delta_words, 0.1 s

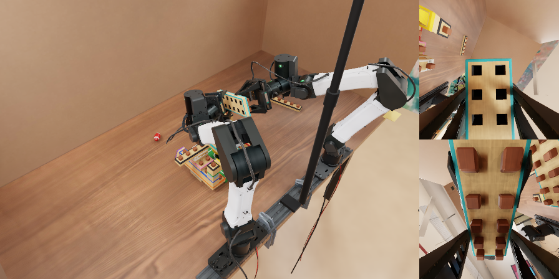R 102 608 783, -87 10 -48, 29 90 -34, 63. L 59 646 846, 58 12 81, -29 -90 34, 63. Camera 912, 0 70 71, 100 0 0

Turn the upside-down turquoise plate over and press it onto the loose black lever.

R left 1 down 1 away 2 cw 1 close 13 L right 0 tipaway 0 close 12
